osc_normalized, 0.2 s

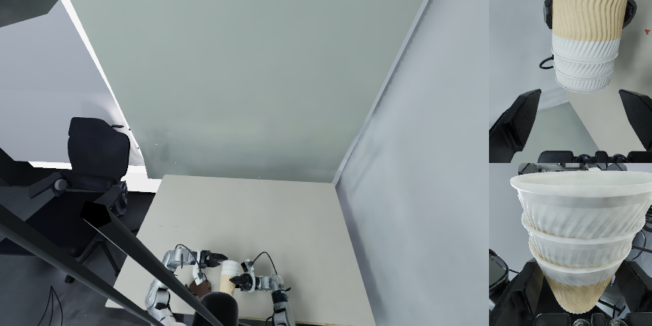R 208 3 174, -11 90 42, 6 43 -90, 64. L 275 39 199, 10 -90 -42, 5 42 -90, 81. Camera -46 -65 1106, 71 3 -71, 5 -100 1

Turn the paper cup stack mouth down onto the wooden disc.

[0.000, 0.000, 0.000, 0.000, 0.000, 0.000, -0.51, 0.002, 0.001, 0.001, 0.000, 0.000, 0.000, -1.00]
